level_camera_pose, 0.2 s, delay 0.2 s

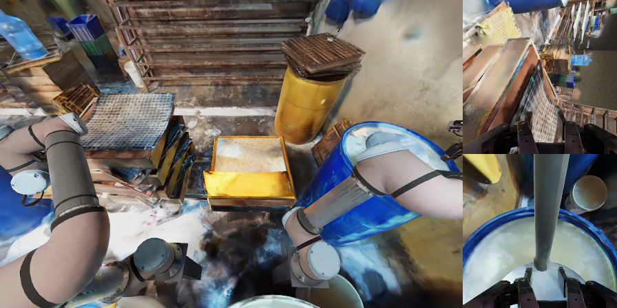R 916 612 452, 1 100 0, -98 1 -21, 41. L -724 553 488, -46 41 79, -31 -91 29, 40. Camera 1724, -2 78 62, 100 2 0
R729653363501600500402501479041 L319638372454541579469409529040

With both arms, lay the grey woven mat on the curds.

R706651392511599504401511490040
